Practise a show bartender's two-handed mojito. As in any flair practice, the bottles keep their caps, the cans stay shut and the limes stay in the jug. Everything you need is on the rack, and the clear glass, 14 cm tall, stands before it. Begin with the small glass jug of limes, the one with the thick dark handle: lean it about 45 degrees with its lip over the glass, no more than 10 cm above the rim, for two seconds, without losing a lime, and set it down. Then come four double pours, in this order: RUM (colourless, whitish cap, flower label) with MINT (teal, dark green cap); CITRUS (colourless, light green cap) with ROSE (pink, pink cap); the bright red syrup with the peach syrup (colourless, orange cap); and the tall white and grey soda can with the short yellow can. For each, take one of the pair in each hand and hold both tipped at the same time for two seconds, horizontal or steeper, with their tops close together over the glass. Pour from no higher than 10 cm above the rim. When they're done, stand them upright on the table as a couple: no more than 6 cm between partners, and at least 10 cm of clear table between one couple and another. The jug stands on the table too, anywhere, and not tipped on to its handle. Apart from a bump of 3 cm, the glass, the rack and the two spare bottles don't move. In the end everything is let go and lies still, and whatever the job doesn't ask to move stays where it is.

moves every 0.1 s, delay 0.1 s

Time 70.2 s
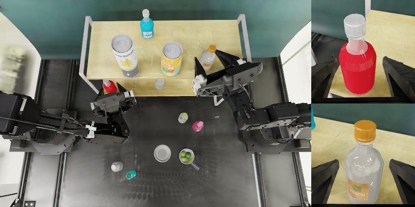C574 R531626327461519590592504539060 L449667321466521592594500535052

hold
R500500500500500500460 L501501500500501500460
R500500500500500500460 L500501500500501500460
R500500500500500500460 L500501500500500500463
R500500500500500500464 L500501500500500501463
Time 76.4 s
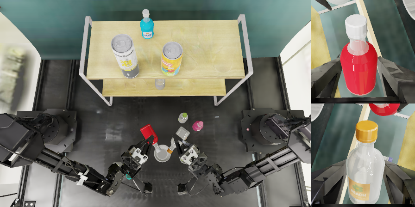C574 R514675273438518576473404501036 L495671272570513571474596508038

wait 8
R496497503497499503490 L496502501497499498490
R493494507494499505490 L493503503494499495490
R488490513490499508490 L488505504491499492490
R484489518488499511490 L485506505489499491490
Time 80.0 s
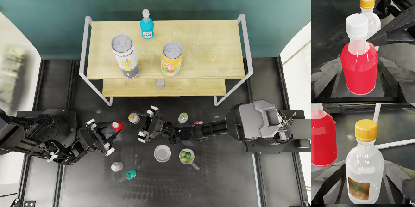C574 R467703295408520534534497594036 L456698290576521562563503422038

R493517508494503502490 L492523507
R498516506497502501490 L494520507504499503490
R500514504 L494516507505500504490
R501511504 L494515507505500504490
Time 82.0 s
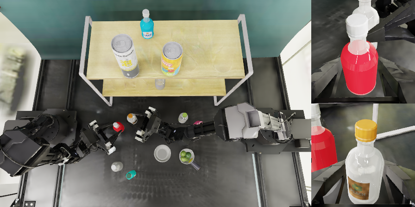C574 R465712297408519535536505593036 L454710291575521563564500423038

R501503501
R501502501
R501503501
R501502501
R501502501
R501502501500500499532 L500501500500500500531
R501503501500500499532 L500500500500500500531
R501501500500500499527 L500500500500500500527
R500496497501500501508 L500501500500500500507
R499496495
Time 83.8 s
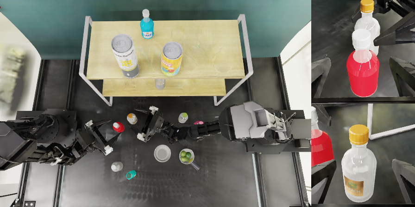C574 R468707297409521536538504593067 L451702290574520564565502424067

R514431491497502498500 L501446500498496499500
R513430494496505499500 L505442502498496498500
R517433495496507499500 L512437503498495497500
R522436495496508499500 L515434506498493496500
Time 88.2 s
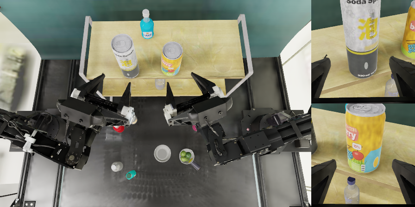C574 R511621306461519590592503539067 L470613306530508595595500470067

R493506525 L509506525
R492507526 L510509526
R493507523 L509510522
R494507520 L508510520
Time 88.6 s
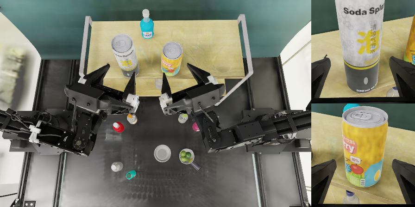C574 R508622314462519590592503538067 L472614314530508595595499470067

R496507512 L505508512
R497506510 L504508511
R497507509 L505508509
R497507508 L504507509
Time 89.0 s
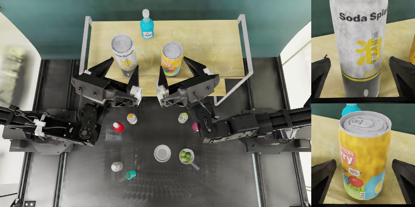C574 R506623319461519590592503539067 L474615319530508595595499470067

R498506508 L503507508
R498506507 L503507507
R497506507 L502507508
R497506507 L502507508
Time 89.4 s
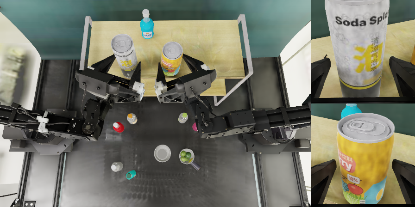C574 R505624322461519590592503539067 L475616322530508595595499470067

R498505508 L503508508
R499503505 L502507505
R500503503 L501506503
R500502500 L500505500
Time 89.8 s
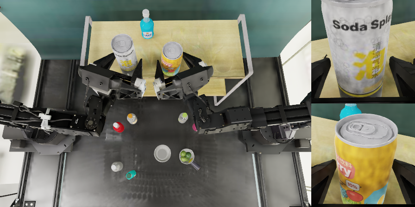C574 R505624324462519590592502539067 L476616324530508595595499470067

R500502500 L500504499
R500502499 L500505501
R500502500 L500504500
L500502500
hold
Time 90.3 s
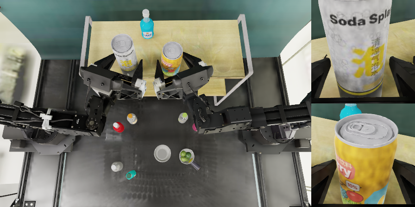C574 R504624324462519590592503539067 L476617324530508595595500470067

hold
hold
R500501499500500500460 L499500500500500500460
R500502499500500500460 L499500500500500500460
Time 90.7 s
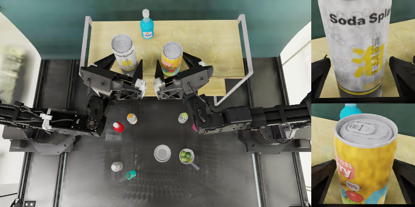C574 R504624324462519590592503539060 L476618324530508595595500470061

R501502499500500500460 L500500500501500500460
R500502500500500500460 L499499500500500500460
R500501500499500500460 L500500500500500500460
L500500499500500500460
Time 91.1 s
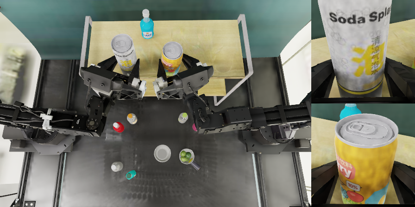C574 R504624324462519590592504539054 L476618324530508595595500470049

R501498499 L500496499
R501495498 L500493498
R503492493 L498490492
R505488487 L496486487
R505486481501497498490 L497485480500502497490
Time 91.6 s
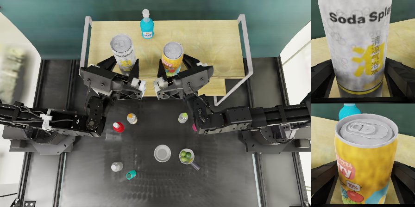C574 R505624324463520591593503538054 L475618324529509595596501471049

R504484477503494497490 L498486476499503495490
R504483476505491495490 L499488473498503492490
R505484476507490493490 L500490470496504489490
R505487476509488491490 L502495468495504487490
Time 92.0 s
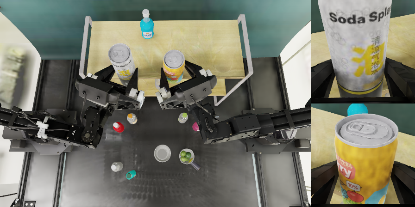C574 R506623316458520588590495544054 L476617316532509594595498468049

R504489476510486490490 L503497467495505486490
R503492476511485489490 L505503465495506486490
R501494475512485489490 L507509464494506486490
R501498476512485489490 L509514462494506486490
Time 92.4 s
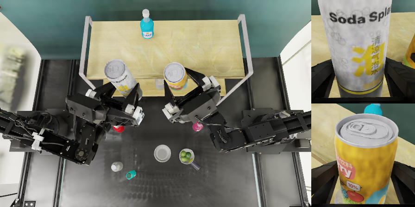C574 R507623308447518583579477556054 L477619305539510592591479464049

R500501477513485489490 L510516462493507487490
R501498485509489494490 L506509474496505491490
R500500487509490494490 L507510475496505491490
R500503485511488493490 L509514472494505489490
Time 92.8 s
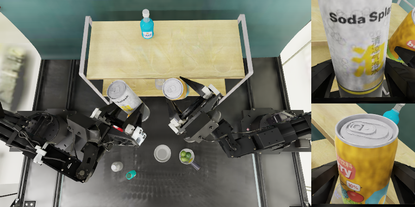C574 R508625301436516575566460564054 L480625294546511588584462461049

R500504487509490494490 L507511475495505491490
R499505487510490494490 L508513471495506491490
R498508488511489494490 L510515470493506488490
R498507490509491495490 L509512475495505491490
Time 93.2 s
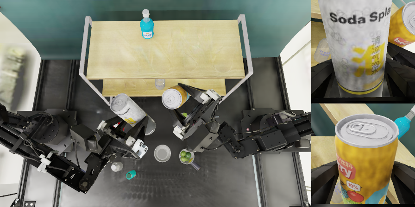C574 R508630297429514569553447566054 L484631286552512585576448461049

R498508488510490494490 L509513472494506491490
R497510487512488494490 L511514471492506488490
R498509490510490495490 L509512475494506490490
R497511490510490495490 L510513473493506491490
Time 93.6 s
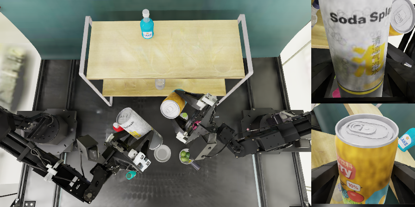C574 R507636293422513561540435565054 L488638277558512580566435463049

R495514490512489494490 L512515471491506489490
R496510492510491495490 L511511475493506491490
R495513494511491495490 L512511474492506490490
R494517494512490494490 L515513472490506488490
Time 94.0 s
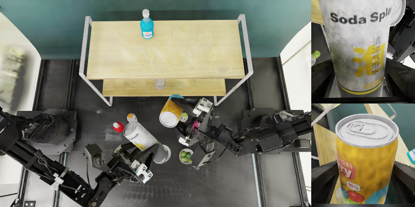C574 R506642290415512552526425561054 L492646268564513575556424466049

R495514495510492495490 L512508476492506490490
R494518495511491495490 L513507474491507490490
R492522492513489494490 L516509472488507488490
R493518495510492495490 L512504477491505491490
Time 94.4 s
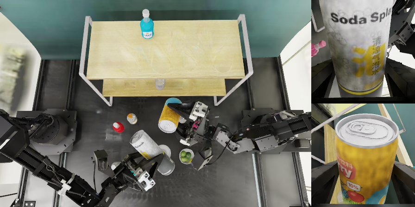C574 R505649287410512542513416552054 L497654261571514569544414473049

R492518494510491495490 L512505476490506491490
R491521493512489495490 L515507475487507489490
R490525491515487494490 L519509473485508488490
R489526491516487493490 L519509474485508488490
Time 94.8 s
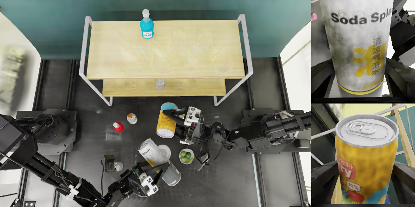C574 R502657285406513532501408540054 L503661254576516563532407484049

R490523490517487494490 L517508476485508488490
R490520490517487495490 L516506479485508489490
R491518489517486495490 L515503484486507490490
R492516490516487496490 L514502487487507491490
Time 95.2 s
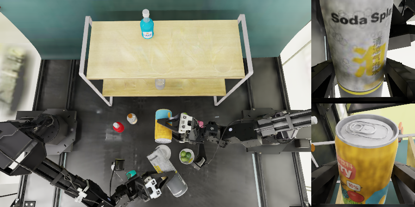C574 R499666281403515518488402519054 L509669246584517552520402501049

R495510495510491498490 L510498494492504494490
R495508496509492498490 L509497497493503495490
R495506496509492498490 L508497498492503495490
R496505496508493499490 L508497498493503495490
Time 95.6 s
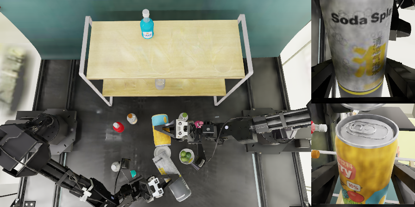C574 R498670278402518506482402501054 L513672243588518545514402512049

R495503497507494500490 L506497499494503496490
R496502497507494500490 L506496499495503496490
R495501498507494501490 L505496500495503496490
R495500498506495501490 L505497499495503496490
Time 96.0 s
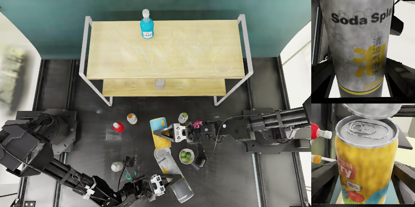C574 R497673276402520498480403488054 L516674241590518540510403521049

R494499499506495501490 L505497501496502497490
R494495500503497502490 L503494501498501498490
R495493502 L501493502
R495490504498501503490 L500492502
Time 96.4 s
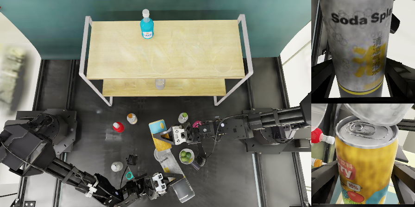C574 R497676275403522493480404479054 L517676241591518537509404525049

R495490503498501503490 L500492501
R495491503498502503490 L500491501
R495491503498502503490 L500492501
R496493503499501503490 L500491501
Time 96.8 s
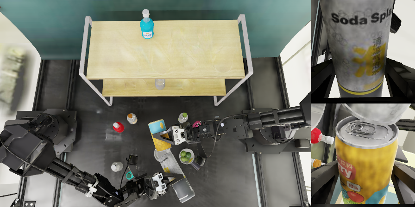C574 R497675275403521493480404480054 L517676241591518537509404525049

R498495501 L500492501
R499497501 L500492501
R499498501 L500493501
L500494500
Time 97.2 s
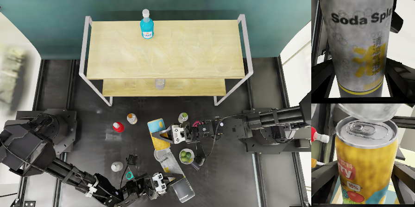C574 R496674275402519494482403481054 L517676241591518537509403524049

L500495501
L500494501
L500495499
L501497500
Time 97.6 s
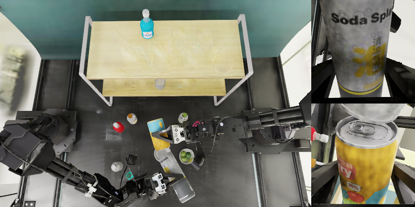C574 R496673275402519494483403481054 L517675241591517537509403524049

hold
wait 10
R504501499496502500490 L498501497502500500490
R509501499492504500490 L496504493505500501490
R516502497487506500490 L494506489509500503490
